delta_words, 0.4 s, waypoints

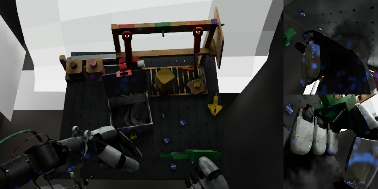R 141 707 152, 28 -30 91, 12 -93 -34, 2, tips 52 92 70, 52 65 74, 28 80 14, 41 79 -2, 54 79 -14. L -32 726 157, 99 -10 -6, 11 77 62, 37, tips 39 -105 75, 39 -42 77, 23 -73 15, 37 -72 0, 53 -72 -12. Camera 851, -2 90 43, 100 2 0

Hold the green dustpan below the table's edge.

R right 0 tipaway 0 close 2t500500500i500500500 L right 65 down 9 away 10 tipnear 19 ccw 13 tipleft 7 close 2t500499500i500500500
